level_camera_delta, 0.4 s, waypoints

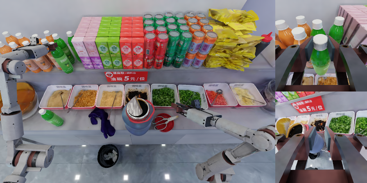R 181 537 269, -40 65 64, 91 34 23, 20. L -459 419 569, 0 44 90, 100 0 1, 27. Base. Camera 882, -1 84 54, 100 1 0

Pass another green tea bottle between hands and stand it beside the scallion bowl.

R500500500500500500501 L508483495500500499473 B500500500
